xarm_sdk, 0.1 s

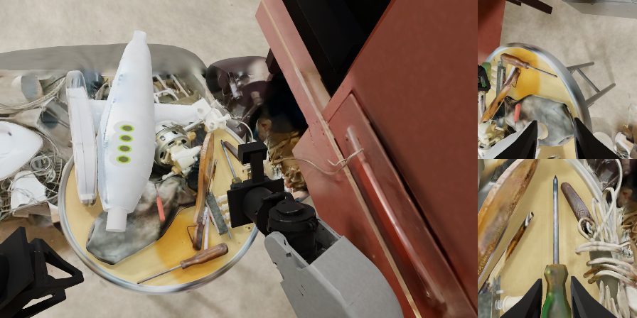R 505 -176 22, 68 -4 -73, -6 -100 0, 24. L 407 125 121, -12 -60 -79, -20 80 -57, 31. Camera 286 34 600, 41 -34 -85, -37 -91 19
right.set_servo_cartesian([504.5, -175.8, 22.5, 179.8, -42.9, -3.4])
right.set_gripper_position(230)
left.set_servo_cartesian([407.4, 125.5, 121.4, -144.3, -12.8, -174.6])
left.set_gripper_position(297)

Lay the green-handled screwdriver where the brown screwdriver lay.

right.set_servo_cartesian([504.0, -175.5, 22.1, 179.8, -42.4, -3.4])
right.set_gripper_position(373)
left.set_servo_cartesian([406.5, 121.2, 123.1, -144.3, -14.0, -172.6])
left.set_gripper_position(400)
